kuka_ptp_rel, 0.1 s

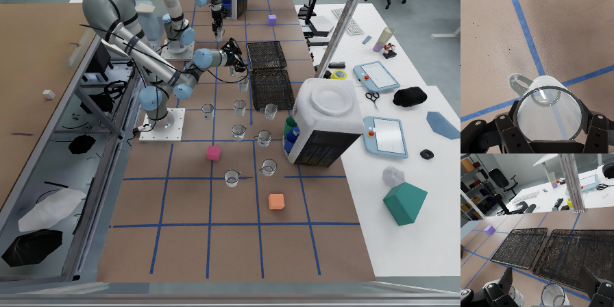R joints 75 -101 141 -174 -39 -11, 489 -153 303, 63 62 -47, 46 -78 -41, 87. L joints -47 -79 -144 -46 89 62, 317 487 78, 0 0 -100, -34 -94 0, 73. Camera 432 -1123 1004, -2 48 -88, 100 0 -2

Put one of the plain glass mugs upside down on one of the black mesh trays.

R: PTP_REL {A1 0.08, A2 2.91, A3 0.63, A4 -6.60, A5 0.99, A6 1.87}
L: PTP_REL {A1 0.01, A2 0.54, A3 0.35, A4 -0.89, A5 0.00, A6 0.01}
L: GRIP(33.3)
